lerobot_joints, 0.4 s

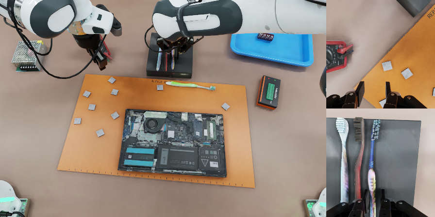R joints 53 49 -14 -78 13 126 36, 537 -26 58, 0 0 -100, 0 -100 0, 23. L joints -39 14 6 -129 0 143 19, 462 246 100, 0 1 -100, -78 -63 0, 40. Camera -8 8 709, 43 1 -90, 2 -100 0
{"right_j1.pos": 52.9, "right_j2.pos": 49.3, "right_j3.pos": -14.4, "right_j4.pos": -77.8, "right_j5.pos": 13.5, "right_j6.pos": 125.7, "right_j7.pos": 36.4, "right_grip.pos": 26, "left_j1.pos": -39.2, "left_j2.pos": 13.8, "left_j3.pos": 6.3, "left_j4.pos": -129.2, "left_j5.pos": -0.4, "left_j6.pos": 143.2, "left_j7.pos": 18.7, "left_grip.pos": 45}

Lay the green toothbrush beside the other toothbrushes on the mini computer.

{"right_j1.pos": 52.9, "right_j2.pos": 47.6, "right_j3.pos": -14.7, "right_j4.pos": -77.5, "right_j5.pos": 13.1, "right_j6.pos": 123.7, "right_j7.pos": 36.5, "right_grip.pos": 22, "left_j1.pos": -39.4, "left_j2.pos": 13.8, "left_j3.pos": 6.4, "left_j4.pos": -129.2, "left_j5.pos": -0.4, "left_j6.pos": 143.2, "left_j7.pos": 18.7, "left_grip.pos": 46}
